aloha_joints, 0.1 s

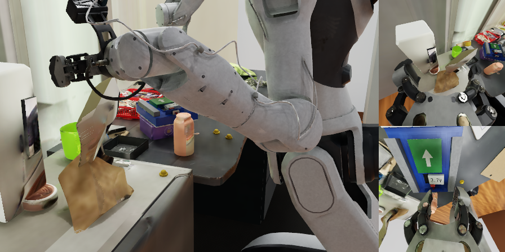R joints 44 -90 -70 -92 134 39 9, 410 -133 162, -1 -3 -100, -65 -76 4, 52. L joints 93 -73 -148 -118 12 -50 -76, 361 445 356, 89 -39 -25, -40 -92 -1, 120. Camera -169 1136 543, 36 -86 -35, -92 -39 -1
[1.615, -1.282, -2.579, -2.058, 0.218, -0.875, -1.322, 1.00, 0.763, -1.566, -1.217, -1.614, 2.343, 0.688, 0.160, 0.43]

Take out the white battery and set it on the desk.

[1.615, -1.282, -2.579, -2.058, 0.218, -0.875, -1.322, 1.00, 0.707, -1.597, -1.216, -1.557, 2.349, 0.696, 0.153, 0.46]
